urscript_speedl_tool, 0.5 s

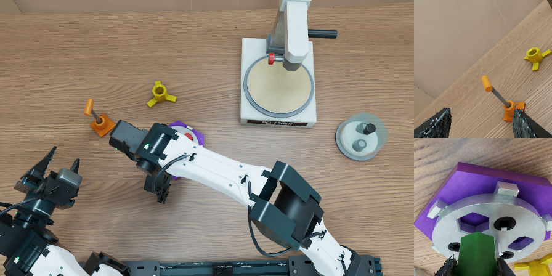R -73 828 250, 9 94 32, -94 -2 34, 25. L -286 695 200, 26 20 95, 74 59 -32, 45. Camera 903, 1 94 33, 100 -1 0

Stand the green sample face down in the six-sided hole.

speedl(in_tool([0.002, 0.000, 0.001, 0.00, 0.00, 0.00]), a=5) # right
rq_move(255) # right
speedl(in_tool([0.001, -0.001, -0.001, 0.00, 0.00, 0.00]), a=5) # left
rq_move(126) # left
